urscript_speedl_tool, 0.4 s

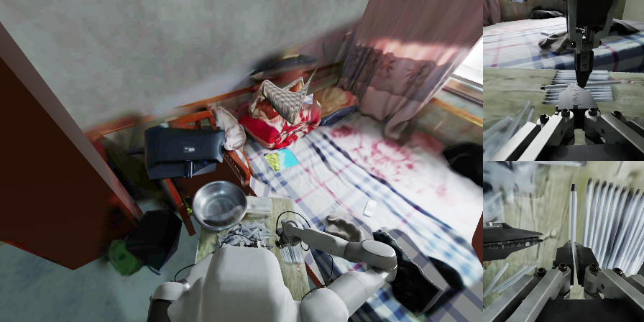R 258 1251 401, -2 100 0, 97 2 24, 7. L 216 1235 408, 94 26 21, 22 0 -98, 0. Camera 1327, 2 75 66, 100 -2 0

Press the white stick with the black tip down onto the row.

speedl(in_tool([0.009, 0.006, 0.084, -0.01, 0.00, -0.03]), a=5) # right
rq_move(255) # right
speedl(in_tool([0.019, 0.000, -0.118, 0.00, 0.00, 0.00]), a=5) # left
rq_move(255) # left
